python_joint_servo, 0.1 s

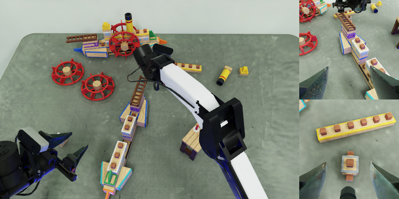R joints 33 146 136 -50 35 48, 561 -67 76, 63 -28 -72, -41 -91 0, 59. L joints -13 31 25 -21 21 12, 232 186 174, 72 -53 -45, -59 -81 1, 58. Camera -7 -8 715, 57 0 -82, 1 -100 0
right.servo_j([0.580, 2.553, 2.377, -0.867, 0.617, 0.835])
right.gripper.move(0.059)
left.servo_j([-0.224, 0.539, 0.429, -0.364, 0.366, 0.203])
left.gripper.move(0.058)

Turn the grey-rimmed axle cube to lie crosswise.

right.servo_j([0.577, 2.602, 2.369, -0.836, 0.649, 0.852])
right.gripper.move(0.060)
left.servo_j([-0.224, 0.537, 0.427, -0.360, 0.368, 0.201])
left.gripper.move(0.060)
